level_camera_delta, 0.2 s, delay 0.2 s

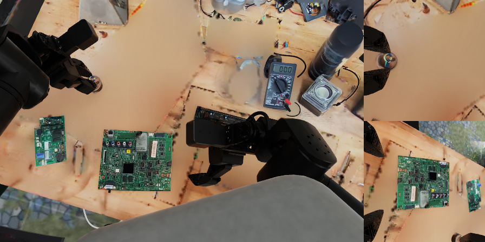R 16 887 165, -54 84 1, 1 0 100, 92. L -236 925 372, 30 94 16, 47 0 -88, 27. Camera 964, 0 96 27, 100 0 0

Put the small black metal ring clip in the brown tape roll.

R500500500500500500501 L500503499500500500515
